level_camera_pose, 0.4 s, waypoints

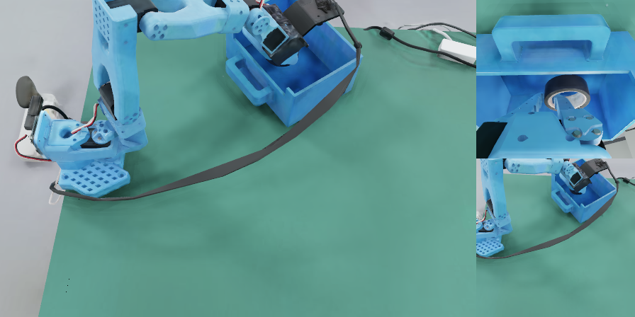R 68 532 469, 41 86 29, -55 -2 83, 9. Camera 583, 0 88 48, 100 0 0
R517633367541586529445498583009

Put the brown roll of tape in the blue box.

R518638367540587528445498583000
